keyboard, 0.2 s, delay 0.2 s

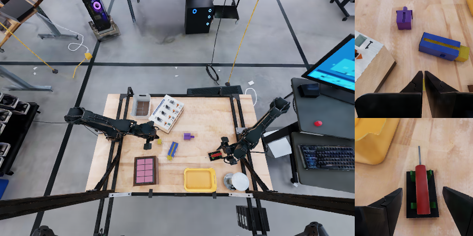R 288 991 174, -63 76 -16, -23 1 97, 51. L -126 934 269, 66 75 -1, -3 0 -100, 0. Camera 1054, 0 91 40, 100 0 0

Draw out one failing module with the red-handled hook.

R> a3 f3 s1 L> r8
